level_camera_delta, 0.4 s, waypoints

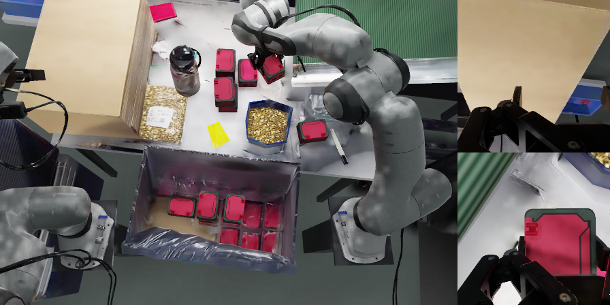R 173 1186 693, 30 89 -35, -88 11 -47, 71. L -542 891 492, -1 88 48, -100 1 -3, 88. Camera 1292, 1 96 30, 100 -1 0

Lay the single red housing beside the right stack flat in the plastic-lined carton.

R459463362501474502460 L500500500500500500501
